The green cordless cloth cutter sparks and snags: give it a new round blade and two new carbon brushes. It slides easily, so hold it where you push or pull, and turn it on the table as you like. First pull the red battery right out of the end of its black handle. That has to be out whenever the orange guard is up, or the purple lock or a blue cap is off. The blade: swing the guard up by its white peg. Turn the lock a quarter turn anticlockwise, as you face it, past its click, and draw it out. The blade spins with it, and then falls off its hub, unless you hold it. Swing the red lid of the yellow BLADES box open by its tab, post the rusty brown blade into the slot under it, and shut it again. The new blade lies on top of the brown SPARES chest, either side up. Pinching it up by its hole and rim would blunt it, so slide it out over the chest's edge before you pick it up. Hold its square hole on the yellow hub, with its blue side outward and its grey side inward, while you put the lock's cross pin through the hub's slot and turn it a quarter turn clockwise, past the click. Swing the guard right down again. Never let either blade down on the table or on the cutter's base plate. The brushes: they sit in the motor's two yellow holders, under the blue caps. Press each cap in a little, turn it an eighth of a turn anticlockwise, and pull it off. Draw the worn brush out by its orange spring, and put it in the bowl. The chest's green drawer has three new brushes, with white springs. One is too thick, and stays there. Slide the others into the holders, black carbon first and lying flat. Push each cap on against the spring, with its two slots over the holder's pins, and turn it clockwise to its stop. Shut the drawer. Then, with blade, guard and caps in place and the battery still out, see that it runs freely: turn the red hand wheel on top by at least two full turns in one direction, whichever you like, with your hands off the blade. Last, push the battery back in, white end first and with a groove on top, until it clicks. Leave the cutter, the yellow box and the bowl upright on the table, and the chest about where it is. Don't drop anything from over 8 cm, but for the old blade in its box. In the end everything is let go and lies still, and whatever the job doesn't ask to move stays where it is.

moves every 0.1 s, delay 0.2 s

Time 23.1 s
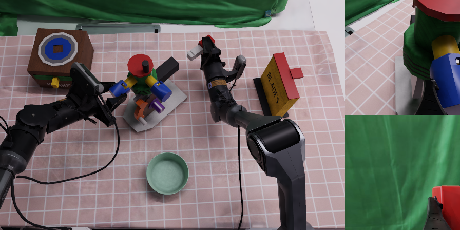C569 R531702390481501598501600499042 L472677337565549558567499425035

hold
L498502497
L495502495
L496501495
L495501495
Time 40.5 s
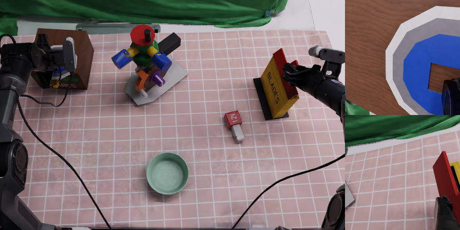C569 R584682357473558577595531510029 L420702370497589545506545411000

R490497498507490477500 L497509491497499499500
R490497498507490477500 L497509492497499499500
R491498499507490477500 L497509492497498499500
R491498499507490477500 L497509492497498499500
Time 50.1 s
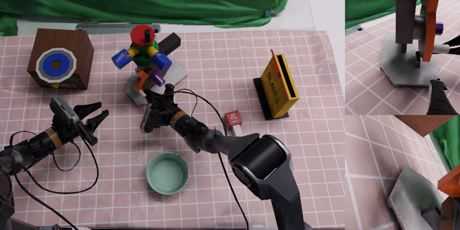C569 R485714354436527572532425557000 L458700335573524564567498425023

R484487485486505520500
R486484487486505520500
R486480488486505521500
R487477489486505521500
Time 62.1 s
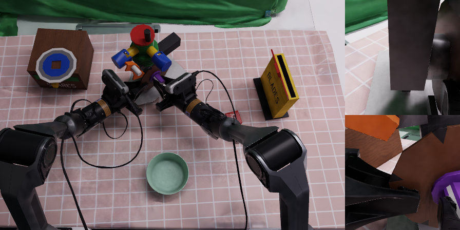C569 R495709362433525570574513566024 L486710359573524564566499425003

R502500500516501483490
R501500500516501482490
R501500500517501482490
R501500500517501482490
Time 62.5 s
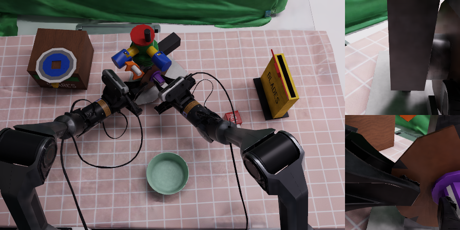C569 R495709362438525575574487566024 L486710359573524564566500425003

R501499500517501483490
R501499500517501483490
R501499500517501483490
R501499500518501483490
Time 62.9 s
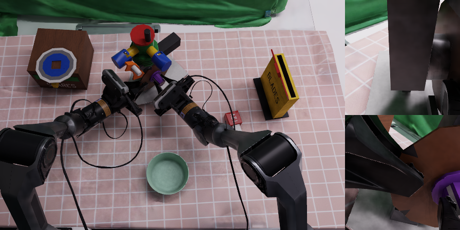C569 R495709362443524579569461561024 L486710359573524564566500425003

R501499499518501483490
R501499499518501483490
R501499499513501489490
R501499499508500494490
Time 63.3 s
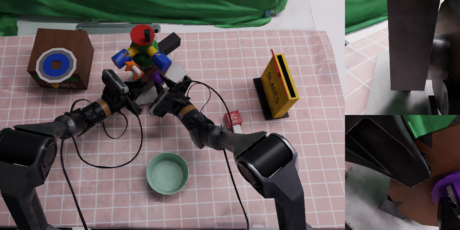C569 R496709362448521583558438553024 L486710359573524564566500425003

R501499499504500499490
hold
R504499497
R507499495
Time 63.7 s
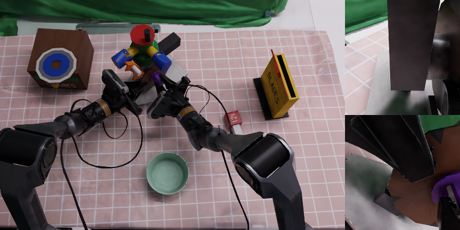C569 R496709362450519584553430548024 L486710359573524564566500425003

R511500490
R512500487
R512500486
R508499491
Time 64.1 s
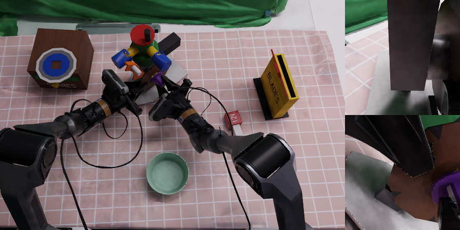C569 R497709360450518585553429547024 L486710359573524564566500425003

R507498492
R507497493
R508497492
R508497493
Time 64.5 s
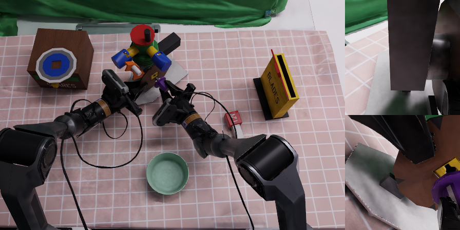C569 R500710357450519584553429547024 L486710359573524564566500425003

R508497493
R508497494
R507497496
R505496498
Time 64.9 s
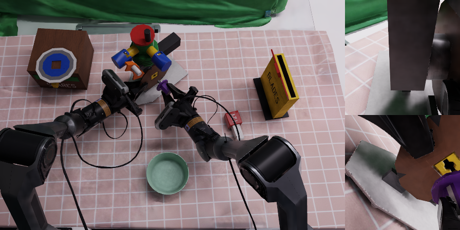C569 R501710355449519584553429547024 L486710359573524564566500425003

R504496499
R504496499
R504497499
R504497500
R503497500
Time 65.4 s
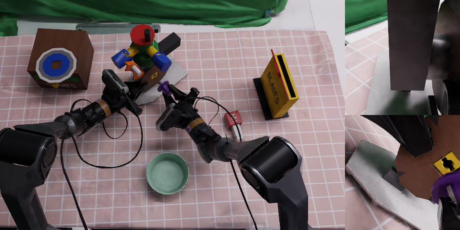C569 R502710354449518584553429547024 L486710359573524564566500425003

R502498500
hold
hold
hold
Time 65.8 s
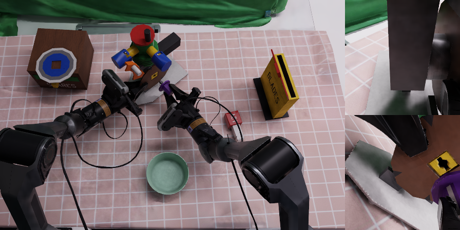C569 R503709354449517584553429546024 L486710359573524564566500425003

hold
R508507494493502501490 L502499497
R517514487487505503490 L504499495
R519519486481507504490 L506498493
R518522488478508505490 L506496494
R516519491478508505490 L492494488
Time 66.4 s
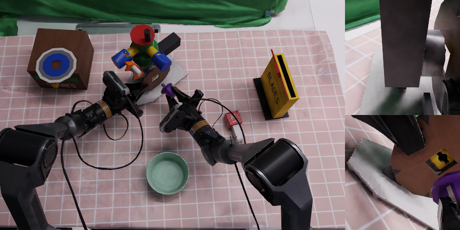C569 R505710351450522584556434550024 L487711357573525563566499425003

R515516490479508505490 L478492481
R513513492483507504490 L476492481
R515511490483508504490 L475489477506498503498
R517510488481509505490 L477488472509497506498
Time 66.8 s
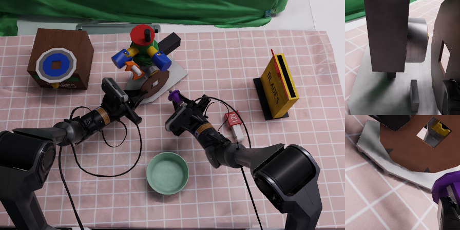C569 R510714348455536582564449558024 L484711352573526563566497425003

R514508490485507504490 L483489477509498506498
R515508489483508504490 L493486481511496508498
R517507488481508505490 L501483483514495511498
R518506486478510506490 L511476482518495513498
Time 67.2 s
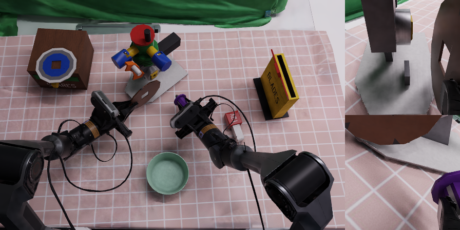C569 R514715345460547578571462559024 L479710342571527565566506425003

R518507486477511507490 L517473482519496513498
R515507486478510506490 L521469486519496511498
R513506487480509506490 L522466488518496509498
R509504491484507505490 L518471492514496507498
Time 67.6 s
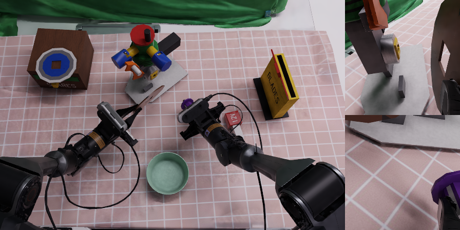C569 R520716341464560571579479557024 L483702336566522572566527430003

R508501492484508505490 L517471491514495508498
R509500491482509506490 L518470490514494510498
R505500493486506505490 L513476493511495508498
R506500490485506505490 L512472494512494509498
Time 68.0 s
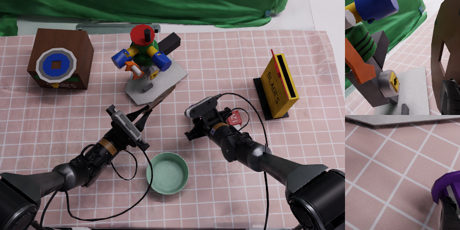C569 R524717337467571563586495551024 L491693331563515576564545438003

R507499488484507505490 L515467492514494509498
R508500486483508506490 L517463490515495510498
R508503487485508504490 L515464492513495508498
R506504489488505503490 L512469494510496505498
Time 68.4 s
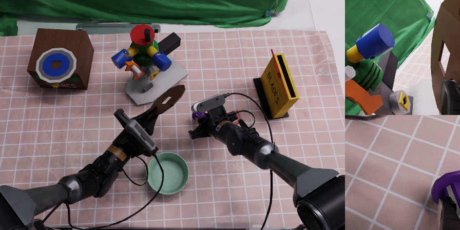C569 R528717333468578553590508543024 L496686327558510581560562449003

R504503491490505503490 L510473495508497504498
R502501494493502501490 L507479496506498502498
R500504496495501501490 L504484498504499500498
R498507498497501501490 L502489500
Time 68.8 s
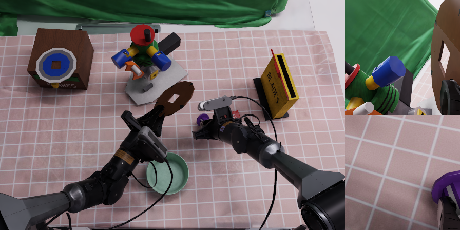C569 R530719330469583546593516535024 L500678325555505584556572459003

R498508500 L501490501
R498511499 L501489501
R499513498 L501489501
R500515497497499500490 L501490501
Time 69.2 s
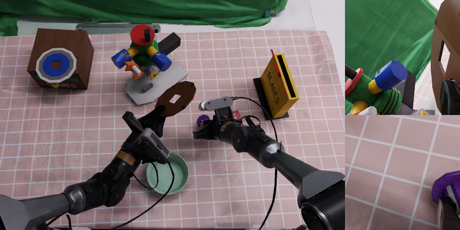C569 R530719330468584545593518533024 L501677324554505584555573460003

R500514497497500500490 L501491501
R500511498 L501494501
R499508498 L500497500
R499506498
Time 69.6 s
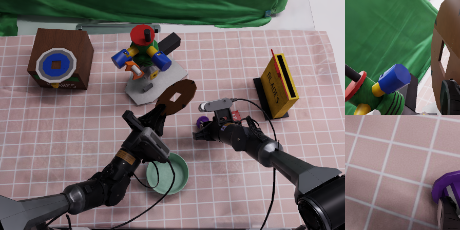C569 R530722329468584544593519532024 L501675325554503584556573461003

R499506497
R499506497
R499506497
R499505498
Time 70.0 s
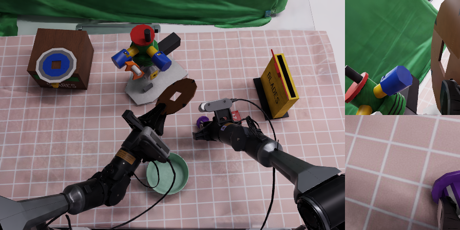C569 R531722330468584545593518532024 L501675325554503584557573461003

R499503498
R499501498
R499501498
R500502499
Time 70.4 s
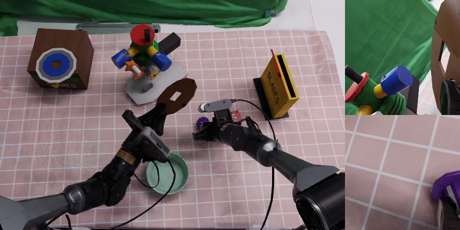C569 R531723329468584544593518532024 L501674325554503584557573461003

R500501499
R500501499
hold
hold
hold
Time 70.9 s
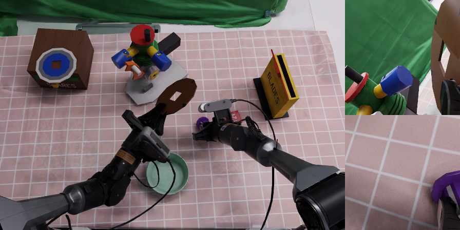C569 R531723329468584544593518532024 L501674325554503584557573461003

hold
R500501499499499500525
R500501499499499500525
R500500500500500500520
R500497503
R500496503
R500496503
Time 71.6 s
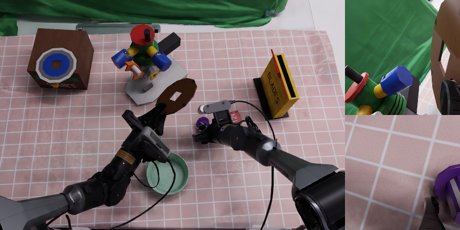C569 R530724328468585541593519533047 L501674325554503584557573461003

R500497503
R500497502
R500498501
R505483492
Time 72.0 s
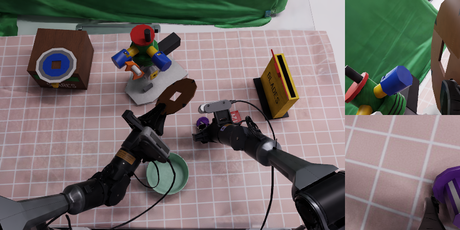C569 R531724329468585542593519531048 L501675325554503584557573461003

R510468484
R509457481497504505500
R507455481493507508500
R500458485490511512500
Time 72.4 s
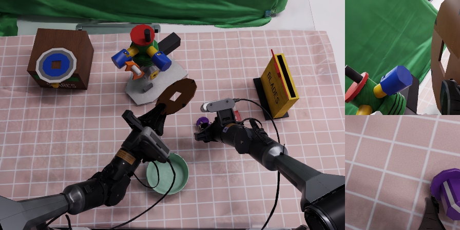C569 R532716327467583545593519532048 L501675325554503584557573461003

R494459491490513515500
R489460495490513515494
R487462497489513515494
R488458496489514515494
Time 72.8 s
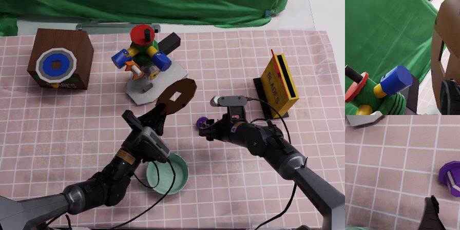C569 R531703323462582542592534519046 L501675325554503584557573461003

R490454494489514516500
R494448489489514516500
R498444485489513516500
R499442481490512516495
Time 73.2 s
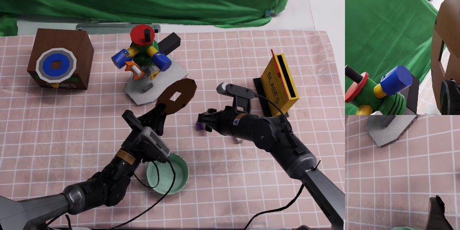C569 R528689322455579541587549500040 L501675325554503584557573461003

R499441479490512517495
R493449486489512517495
R488457494488512517500
R485472502490509513500
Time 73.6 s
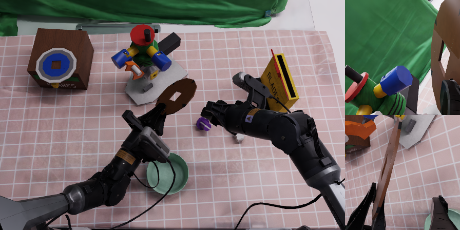C569 R527670318447574541576563483035 L501675325554503584557573461003

R486485505492506510500
R487495507494504506500
R488498506495503505500
R489497506496502504500
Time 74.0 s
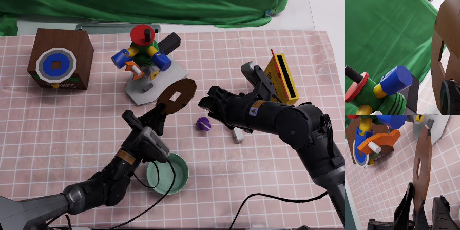C569 R524660319442570542563571469033 L501675325554503584557573461003

R489496506497502504500
R489495506497502504500
R489495506497502504500
R491496505498501504500
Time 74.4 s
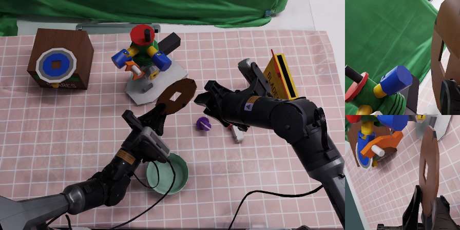C569 R521660321441570541560572464033 L501675325554503584557573461003

R493497503
R495498502
R496498502
R496499502
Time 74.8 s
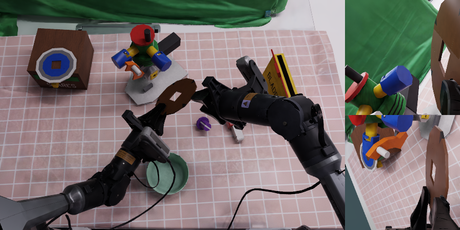C569 R520659322440569541557572461033 L501675325554503584557573461003

R496499502
R497499501
R498499501
hold
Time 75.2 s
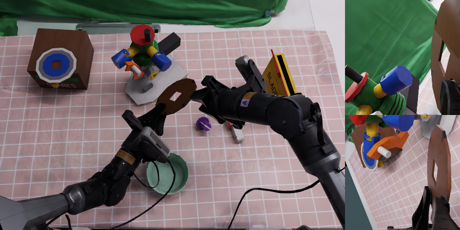C569 R519659322440569541556573461033 L501675325554503584557573461003

hold
hold
hold
R495506503
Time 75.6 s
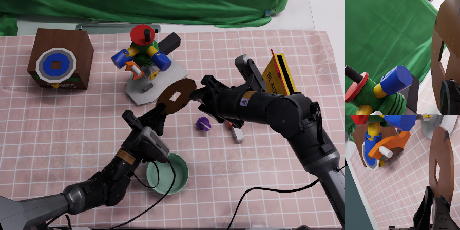C569 R519659322439568541556573461033 L501675325554503584557573461003

R491511506
R489514508
R492512505
R494513503
R495513502
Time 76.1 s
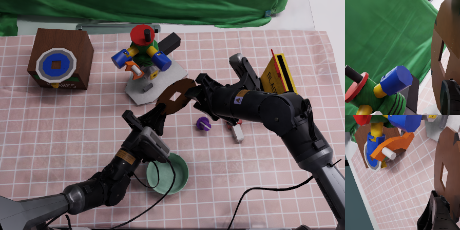C569 R516661325439567541556574463033 L501675325554503584557573461003

R495513502
R496513502
R496513502
R496513502
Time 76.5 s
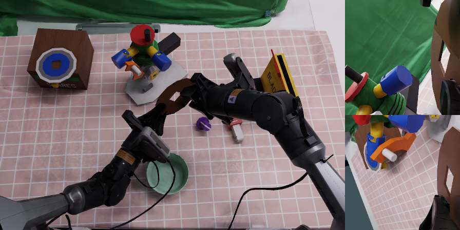C569 R514663326439567541556574463033 L501675325554503584557573461003

R497512502
R499510500
R500509499
R501507498
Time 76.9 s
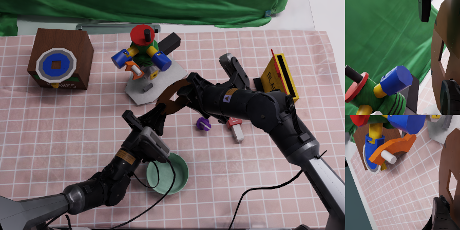C569 R512665327439567542556574463033 L501675325554503584557573461003

R501507498
R502507498
R501507498
R501506498499500499467
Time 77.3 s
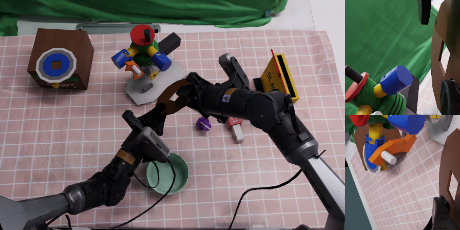C569 R512665327439567541556574463033 L501675325554503584557573461003

R501503499500500499467
R501502500500500499482
hold
hold
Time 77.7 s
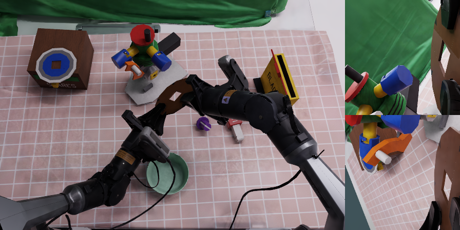C569 R512667327439568541557573462003 L501675325554503584557572461003

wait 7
L501500500500500500528
L501500500500500500528
L500500500500500500519
hold
R499498499
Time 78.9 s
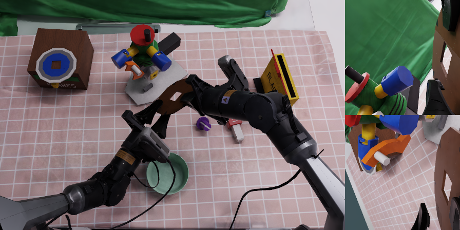C569 R512667327440569541557573462003 L501674325554502584557573462028

R499498499
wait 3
L491501488499500500500
L482502476498499499500
L479504473
L474506487495497493500
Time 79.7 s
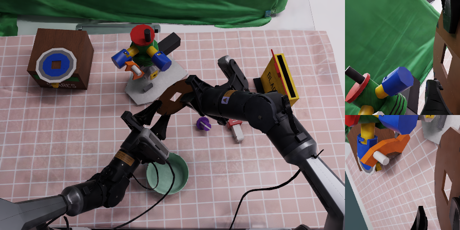C569 R512667327440569541557572462003 L500674322555502584557572461029

L471506501493495487500
R513494506505499498498 L473506509492494484500
R526490513509499495498 L477506512492495484500
R535486517512498493498 L481505511493496485500
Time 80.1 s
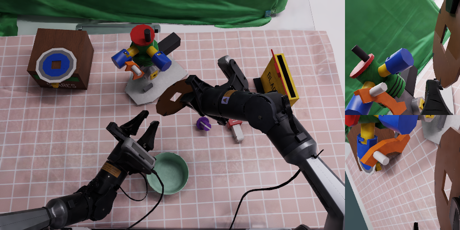C569 R512667327440569540558572462003 L492675318552503586565565459029

R540486517514498491498 L481505511493496485500
R542486516515497490498 L480506511493496485500
R538487513513497490498 L482506510494497486500
R540491512512496489498 L482507510494497485500
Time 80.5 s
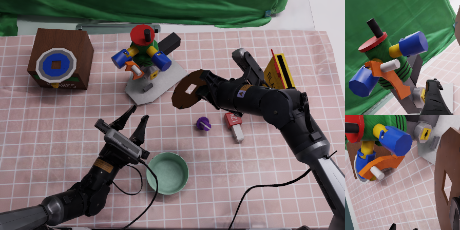C569 R523665331445569547564571471003 L485676322547501588577549459029

R541493510512496487498 L481508510493496484500
R535493508511497489498 L484508509493497487500
R535493508512497489498 L483510509493497487500
R540494510512496487498 L481511510492496486500
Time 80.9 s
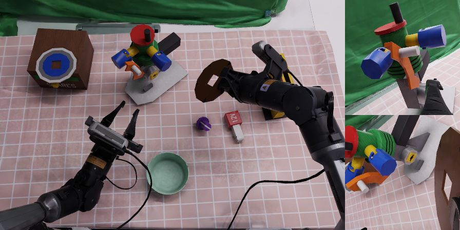C569 R536663335451569553574566483003 L479676326543499590586531460029

R535496508510497488498 L484511508493497488500
R535494509510498489498 L484511508493497487500
R536489511512498489498 L483512509493497487500
R534489511511498490498 L484511508493497488500
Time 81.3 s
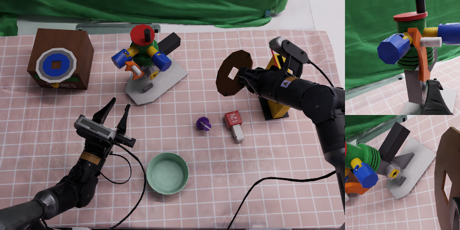C569 R547661338458568560582557493003 L474678329538499592592514462029

R534485512512499489498 L483512508493497487500
R536481514514500489498 L482512509493496486500
R533480514513500490498 L483512508493497487500
R536478515514501489498 L482512508493496486500
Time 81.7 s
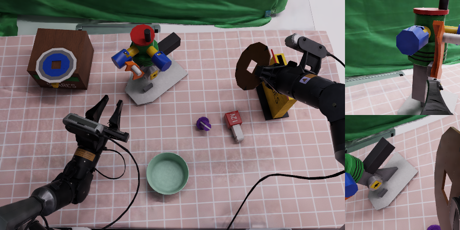C569 R558659341464566566588547501003 L468679332534500594594497466029

R538477517515501488498 L481513508493496485500
R533480515514501490498 L484513507493497487500
R536486516514501488498 L481513508493496486500
R540491517514501485498 L478514509492496483500
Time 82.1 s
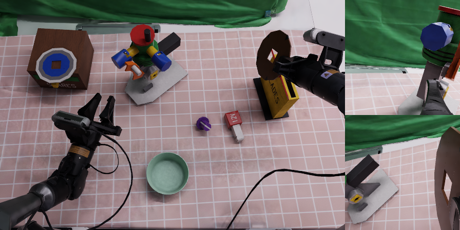C569 R569653345471561574593535507003 L462681335529501596593479471029

R540507515512499482498 L476516509491495482500
R536522512509498481498 L476516509491495481500
R526526508505498486498 L483514506493497486500
R518532503502498488498 L484514505494497487500
